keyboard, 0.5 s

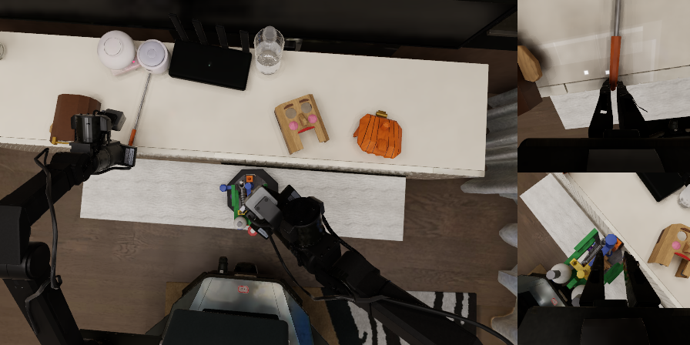R -3 650 -13, -55 65 52, 70 1 72, 21. L -357 857 106, 6 96 26, 98 0 -22, 9. Camera 870, -1 100 5, 100 1 0

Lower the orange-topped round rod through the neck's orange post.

R> d4 r18 s11 i8 q7 l5 z17 L> d2 r31 s27 i1 q1 l1 x9
